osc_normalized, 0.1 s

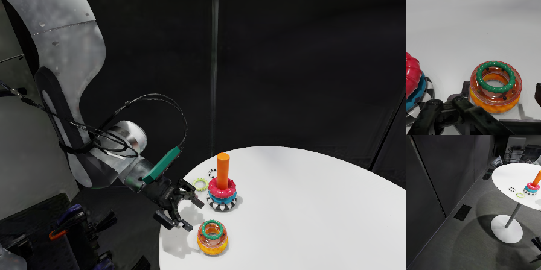R 435 -198 80, 36 -78 -51, -91 -42 -1, 79. Camera 186 -484 542, 61 63 -47, 72 -70 -1

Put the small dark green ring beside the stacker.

[0.002, 0.003, 0.002, 0.000, 0.000, 0.000, -0.78]
